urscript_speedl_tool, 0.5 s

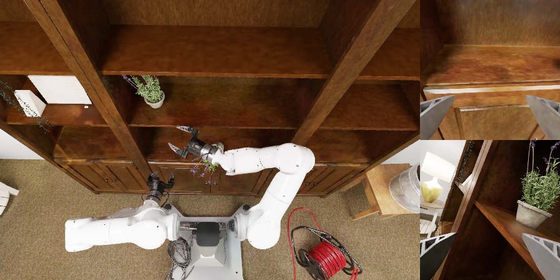R -158 950 570, -88 0 47, 44 -39 81, 85. L -258 1279 509, 15 36 92, 99 -6 -14, 86. Camera 1350, 1 86 50, 100 -1 0

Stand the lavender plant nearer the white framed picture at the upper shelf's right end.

speedl(in_tool([-0.127, -0.022, -0.045, 0.28, -0.20, -0.34]), a=5) # right
rq_move(1) # right
speedl(in_tool([0.000, 0.000, 0.000, 0.00, 0.00, 0.00]), a=5) # left
rq_move(1) # left
